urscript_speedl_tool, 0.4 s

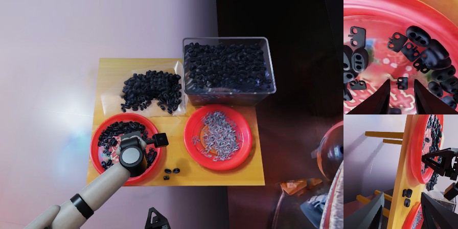R -60 924 24, -32 53 79, -19 -85 49, 45. L -125 963 221, 0 100 -1, 28 -1 -96, 29. Camera 980, -1 93 36, 100 1 0

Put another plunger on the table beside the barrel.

speedl(in_tool([0.000, 0.000, 0.000, 0.00, 0.00, 0.00]), a=5) # right
rq_move(128) # right
speedl(in_tool([0.000, 0.000, 0.003, 0.00, 0.01, -0.02]), a=5) # left
rq_move(200) # left
